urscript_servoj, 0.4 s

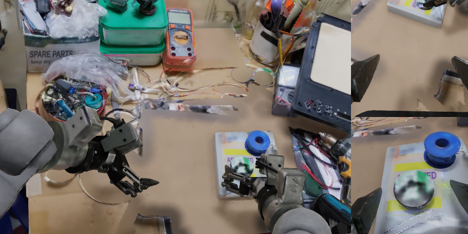R joints -54 50 -26 112 58 -11 60, 446 -131 51, 79 0 -62, 0 -100 0, 88. L joints 46 -36 5 -105 -24 22 45, 416 99 123, 24 -73 -64, -95 -31 0, 88. Camera -3 201 876, 57 -18 -80, -10 -98 15
servoj([-0.9492, 0.8683, -0.4511, 1.9630, 1.0210, -0.1868, 1.0487]) # right
rq_move(1) # right
servoj([0.8047, -0.6360, 0.0915, -1.8282, -0.4169, 0.3810, 0.7839]) # left
rq_move(0) # left

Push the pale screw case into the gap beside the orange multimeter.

servoj([-1.0900, 0.7543, -0.4736, 2.1043, 0.9629, -0.0964, 1.1021]) # right
rq_move(0) # right
